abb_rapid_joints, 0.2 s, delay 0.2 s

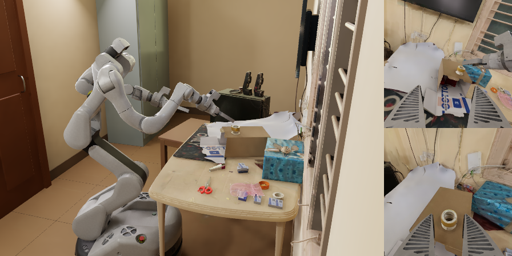R joints -22 -1 -36 -110 56 -71 -48, 614 142 237, 73 38 -57, 46 -89 0, 68. L joints 125 -15 -9 -165 -18 23 -12, 351 251 246, 95 -3 -32, 8 -95 30, 119. Camera 573 -1834 894, -9 94 -34, 100 9 0
T_ROB_R: MoveAbsJ [-21.9,-1.2,-36.0,-110.5,56.3,-70.7,-48.5], vmax, fine, tool0;
T_ROB_R: g_MoveTo 67.9;
T_ROB_L: MoveAbsJ [125.0,-15.3,-8.7,-165.1,-18.0,22.5,-12.2], vmax, fine, tool0;
T_ROB_L: g_MoveTo 118.8;

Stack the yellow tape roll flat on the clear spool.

T_ROB_R: MoveAbsJ [-24.7,-2.0,-35.2,-115.0,57.6,-71.9,-50.9], vmax, fine, tool0;
T_ROB_R: g_MoveTo 69.1;
